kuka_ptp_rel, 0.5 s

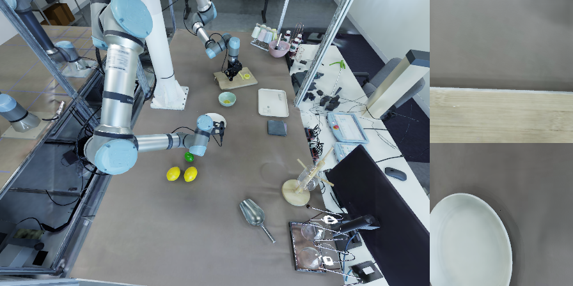R joints 41 -98 98 -20 129 76, 335 -403 82, -1 50 -87, 2 -87 -50, 32. L joints -36 -121 -92 -97 -115 4, 471 208 52, 0 1 -100, -92 -40 0, 13. Camera 423 -1134 997, -4 58 -81, 100 7 1

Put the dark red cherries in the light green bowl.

R: GRIP(32.1)
L: PTP_REL {A1 -1.22, A2 -0.05, A3 -3.76, A4 4.26, A5 -0.77, A6 1.04}
L: GRIP(0.3)
